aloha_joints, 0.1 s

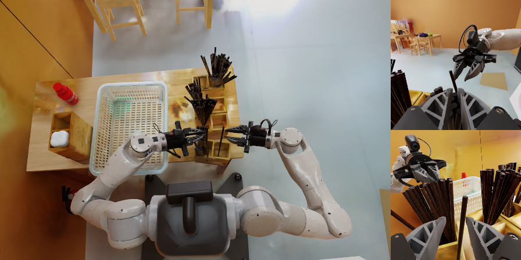R joints -128 -26 117 -117 60 11 59, 315 -178 252, 29 93 -22, 93 -33 -18, 32. L joints 69 -43 -59 -131 -47 34 -30, 315 -61 296, 17 -96 -24, -99 -17 0, 8. Camera 6 -20 1210, 34 -2 -94, -9 -100 -1
[1.210, -0.742, -1.025, -2.288, -0.825, 0.594, -0.517, 0.09, -2.235, -0.454, 2.049, -2.039, 1.042, 0.191, 1.024, 0.38]

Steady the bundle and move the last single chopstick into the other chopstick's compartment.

[1.211, -0.739, -1.021, -2.287, -0.823, 0.603, -0.515, 0.09, -2.273, -0.497, 2.084, -2.068, 0.990, 0.137, 1.065, 0.39]
